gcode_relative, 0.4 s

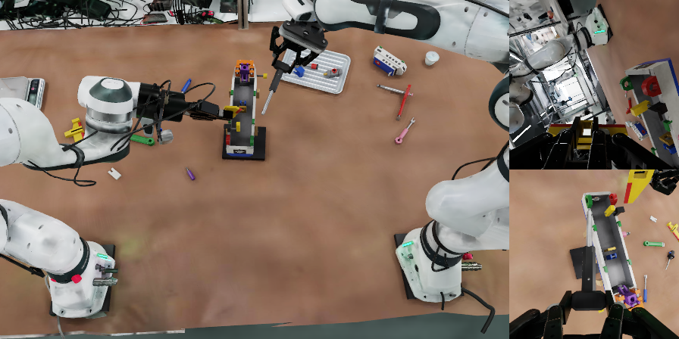R 461 -93 359, -16 37 -92, 32 90 30, 48. L 294 64 367, -6 -96 -28, 38 24 -89, 20. Camera -271 20 1221, 43 -2 -90, -4 -100 0

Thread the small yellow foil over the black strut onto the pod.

T1 G91 G1 X-4.0 Y34.3 Z26.4 A1.1 B-1.8 C-0.3 S8.6
T2 G91 G1 X0.4 Y0.2 Z-0.3 A0.0 B0.0 C0.0 S0.2
